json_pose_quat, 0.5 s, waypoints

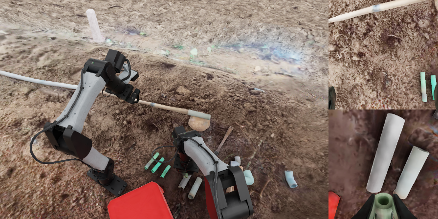R 199 -44 448, -1 -9 -100, 32 -95 8, 18. L 278 313 670, 45 1 -89, 2 -100 -1, 98. Camera -143 -142 1254, 56 35 -75, 53 -85 0
{"right": {"position": [0.199, -0.044, 0.448], "rotation": [0.042, 0.986, 0.160, -0.014], "gripper": 0.018}, "left": {"position": [0.278, 0.313, 0.670], "rotation": [0.005, -0.973, -0.009, -0.230], "gripper": 0.098}}

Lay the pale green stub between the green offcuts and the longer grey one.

{"right": {"position": [0.168, 0.005, 0.418], "rotation": [0.006, 1.000, 0.015, -0.017], "gripper": 0.011}, "left": {"position": [0.278, 0.313, 0.671], "rotation": [0.004, -0.973, -0.009, -0.231]}}
